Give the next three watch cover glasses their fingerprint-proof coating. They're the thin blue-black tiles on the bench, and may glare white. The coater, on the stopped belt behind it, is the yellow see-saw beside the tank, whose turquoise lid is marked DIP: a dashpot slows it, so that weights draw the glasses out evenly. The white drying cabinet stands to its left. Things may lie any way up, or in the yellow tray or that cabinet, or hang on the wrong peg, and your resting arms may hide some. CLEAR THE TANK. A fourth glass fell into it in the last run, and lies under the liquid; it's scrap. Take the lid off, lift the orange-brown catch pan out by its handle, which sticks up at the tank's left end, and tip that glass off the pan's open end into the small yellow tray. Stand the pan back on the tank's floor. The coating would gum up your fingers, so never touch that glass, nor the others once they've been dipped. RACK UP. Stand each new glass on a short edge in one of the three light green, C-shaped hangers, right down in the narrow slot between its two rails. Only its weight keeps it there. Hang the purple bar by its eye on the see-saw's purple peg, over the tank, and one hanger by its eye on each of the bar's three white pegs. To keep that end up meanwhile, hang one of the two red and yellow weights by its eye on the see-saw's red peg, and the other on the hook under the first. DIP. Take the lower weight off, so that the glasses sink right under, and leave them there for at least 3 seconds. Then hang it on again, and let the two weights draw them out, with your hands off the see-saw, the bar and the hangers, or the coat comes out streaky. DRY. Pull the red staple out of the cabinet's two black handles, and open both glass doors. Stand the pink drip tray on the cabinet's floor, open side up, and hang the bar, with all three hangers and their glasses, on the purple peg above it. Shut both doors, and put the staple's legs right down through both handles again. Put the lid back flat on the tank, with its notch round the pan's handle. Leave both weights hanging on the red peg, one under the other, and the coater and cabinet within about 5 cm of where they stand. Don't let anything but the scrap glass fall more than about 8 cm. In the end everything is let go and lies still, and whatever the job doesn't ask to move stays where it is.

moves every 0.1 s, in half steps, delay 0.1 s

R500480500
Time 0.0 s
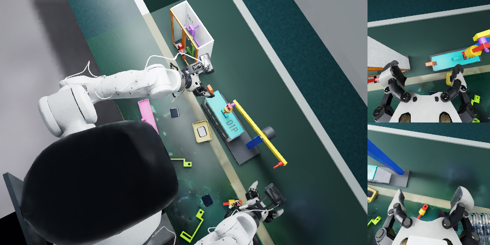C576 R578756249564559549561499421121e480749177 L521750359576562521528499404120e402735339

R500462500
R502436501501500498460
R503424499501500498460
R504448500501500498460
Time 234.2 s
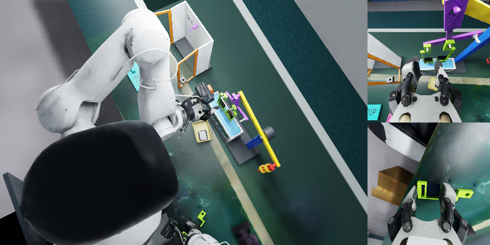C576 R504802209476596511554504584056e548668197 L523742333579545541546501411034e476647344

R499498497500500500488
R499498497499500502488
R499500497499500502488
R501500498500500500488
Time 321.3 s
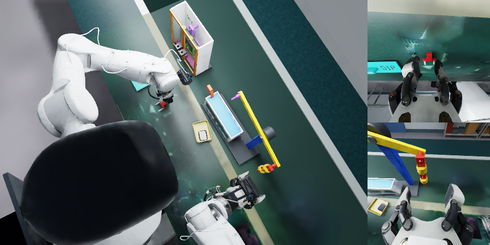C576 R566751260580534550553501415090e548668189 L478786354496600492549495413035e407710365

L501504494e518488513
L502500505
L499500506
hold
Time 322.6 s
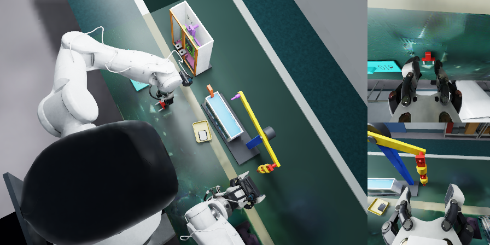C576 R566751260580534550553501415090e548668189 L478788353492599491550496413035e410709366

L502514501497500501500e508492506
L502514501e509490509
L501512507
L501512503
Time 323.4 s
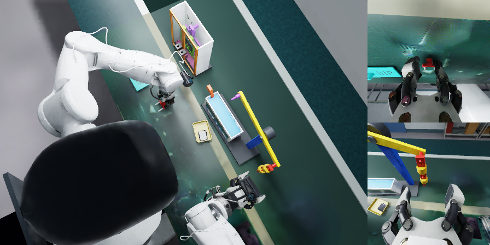C576 R566751260580534550553501415090e548668189 L478793354492599490550495413035e412710367

L500512500
L499508502
L500506500
L502506496
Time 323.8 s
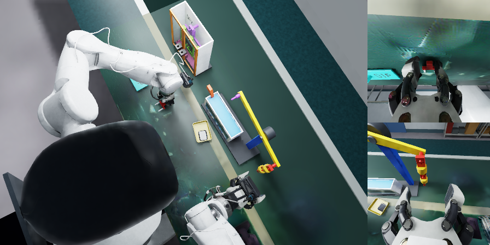C576 R566751260580534550553501415090e548668189 L478795355492599490550495413035e413709367

L502506496
L502506496
L500506496e506492505
L500508496e506492505
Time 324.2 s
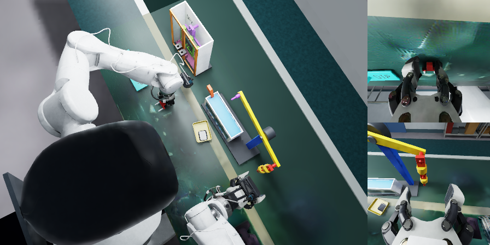C576 R566751260580534550553501415090e548668189 L478796354492599490550495413035e413710367

L499506502
L500500500
hold
hold
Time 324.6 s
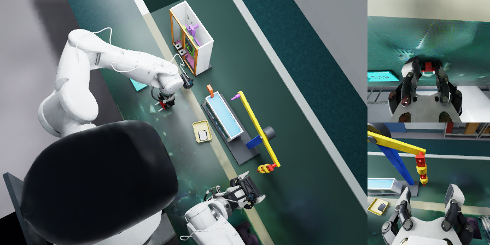C576 R566751260580534550553501415090e548668189 L478797354492599489550495413035e414709368

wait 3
L500500500500500500464
L500500500500500500464
L501500498500500500477
L501500498500500500485
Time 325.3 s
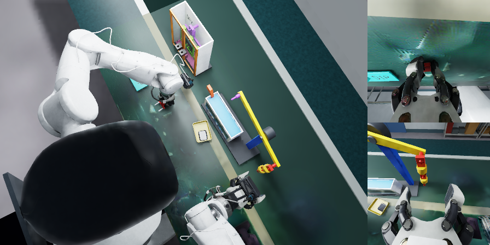C576 R566751260580534550553501415090e548668189 L478797354492599490550495413016e414708368

L500500500500500500485
L500500500500500500485
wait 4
L499472502501500498490
L500444504502500496490
L507434523510500483490
L512436541518500471490
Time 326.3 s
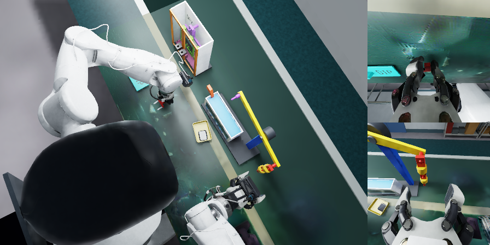C576 R566751260580534550553501415090e548668189 L478790355495600491550495413016e411704369

L504450544519500469490
L503462541519500469490
L501466540519500469490
L501466540519500469490
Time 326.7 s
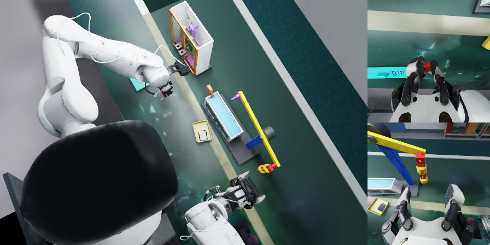C576 R566751260580534550553501415090e548668189 L480781364519598505549495413016e400693371

L501466542520500470490e464438497
L499466541520500472490
L498468539518500471490
L501468542520500472490
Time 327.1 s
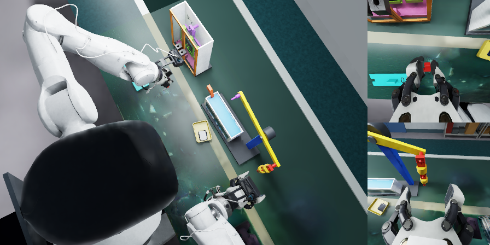C576 R566751260580534550553501415090e548668189 L481774372542589519549496413016e394680370

L500470539520500472490
L499472537518500471490
L498472539518500471490
L499470541520500472490
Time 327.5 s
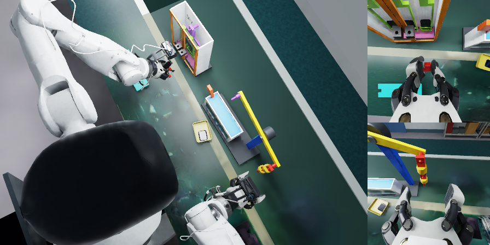C576 R566751260580534550553501415090e548668189 L481767380561573531548497412016e393669370

L498470543520500472490
L500470544518498471490
L499472546518498471490
L502472545518498471490
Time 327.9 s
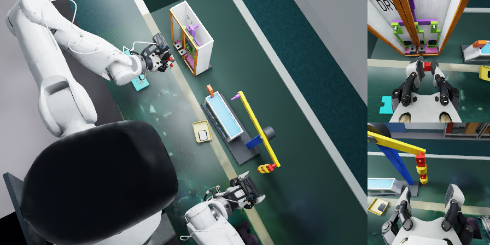C576 R566751260580534550553501415090e548668189 L482761389575552541548499412016e393668370

L504472544518498471490
L508472545519500469490
L517488541513500482490
L521504531505498494490
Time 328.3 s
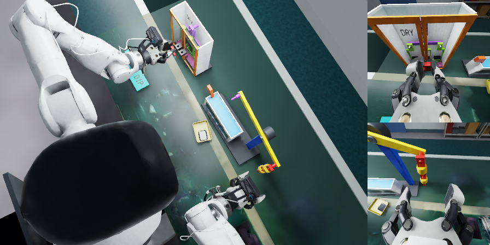C576 R566751260580534550553501415090e548668189 L483756397584529546548500412016e393673370

L527498523502498495490
L522496519502500495490
L519496515
L516498514502498496490
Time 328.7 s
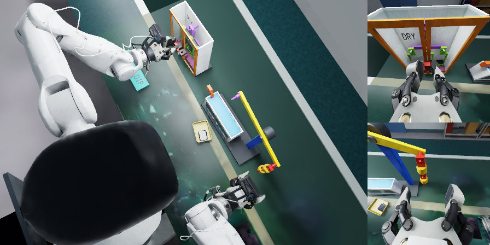C576 R566751260580534550553501415090e548668189 L487757401585525547548501412016e392679370

L515498511e494524495
L513498510502500496490
L508502512
L508502510
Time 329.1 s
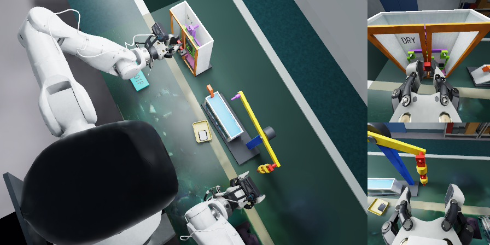C576 R566751260580534550553501415090e548668189 L490757404585523547548501412016e392683369

L506500505
L504496502
hold
hold
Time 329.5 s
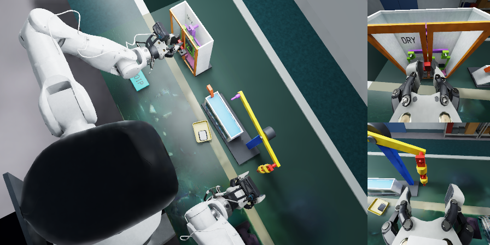C576 R566751260580534550553501415090e548668189 L491757404585523547548501412016e392684369

L502504501501500498490
L501510498503498497490
L501512498
L500510500
L499512502
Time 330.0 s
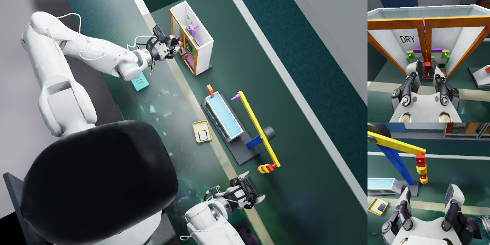C576 R566751260580534550553501415090e548668189 L491759404585521548549502413016e392687368

L500516500
L500500500
L500500500500500500490
hold
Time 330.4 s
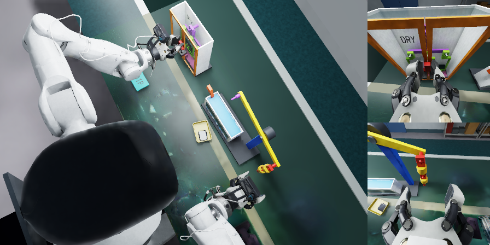C576 R566751260580534550553501415090e548668189 L492759404585520548549502413016e392688368

hold
hold
hold
L496496498
L493490497498500504490
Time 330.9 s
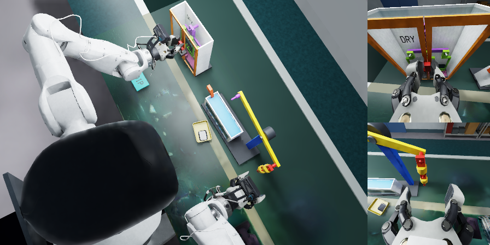C576 R566751260580534550553501415090e548668189 L492759404585520548549502413016e392688368

L495492498
L499496497
hold
hold
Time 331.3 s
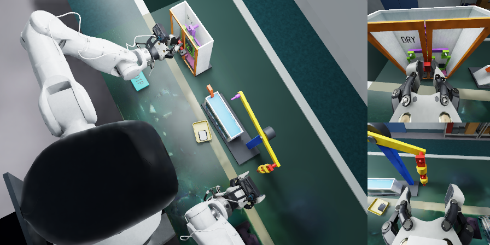C576 R566751260580534550553501415090e548668189 L491758404585522548549502413016e392686369

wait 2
L500500500
L498502499
L498506499
L500508500
L500512500
L500516500
L497520501
L498512499
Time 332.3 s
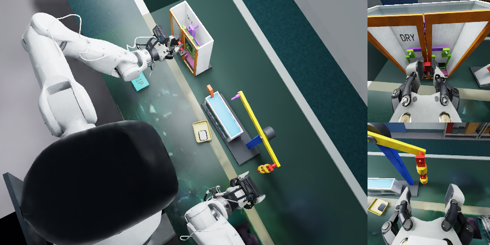C576 R566751260580534550553501415090e548668189 L491760404585521548549503413016e391688368

L500512500
L500516500
L500518500
L500514500
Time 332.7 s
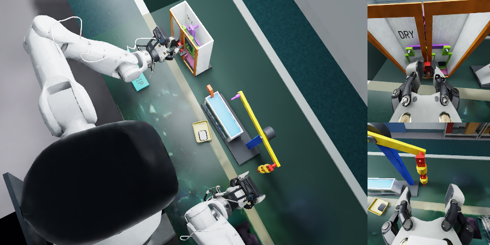C576 R566751260580534550553501415090e548668189 L491762404585522548549503413016e391690368

L500512500
L500512500
L500512500
L500510500
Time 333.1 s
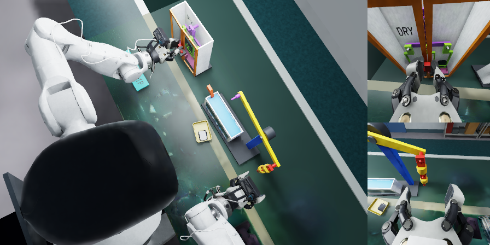C576 R566751260580534550553501415090e548668189 L491765404585522548549503413016e391692367

L500506500
L500506500
L498506499
L498506499
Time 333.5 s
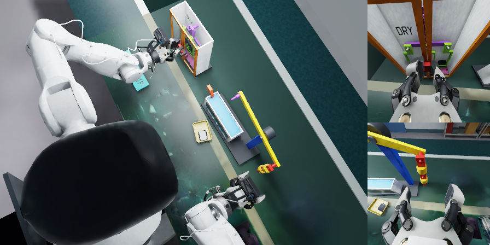C576 R566751260580534550553501415090e548668189 L491765404585521548549503413016e391693367

L498504499
L498504499
L498504499
L498504499
L498504499498500499521
L498504499498500499521
L498502499500500500516
L502496501
L502496501
